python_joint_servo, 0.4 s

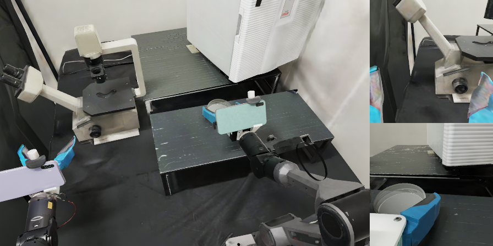R joints 4 68 -21 5 -32 134, 421 -277 177, 98 -8 -20, -8 -100 0, 109. L joints 10 63 -19 9 -36 132, 425 284 204, 100 -3 -7, -3 -100 0, 109. Camera -115 31 776, 63 -20 -75, -31 -95 -1
right.servo_j([0.071, 1.193, -0.359, 0.083, -0.563, 2.343])
right.gripper.move(0.109)
left.servo_j([0.177, 1.101, -0.335, 0.160, -0.635, 2.309])
left.gripper.move(0.109)

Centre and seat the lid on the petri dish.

right.servo_j([0.069, 1.201, -0.358, 0.078, -0.581, 2.351])
right.gripper.move(0.098)
left.servo_j([0.200, 1.103, -0.340, 0.169, -0.660, 2.294])
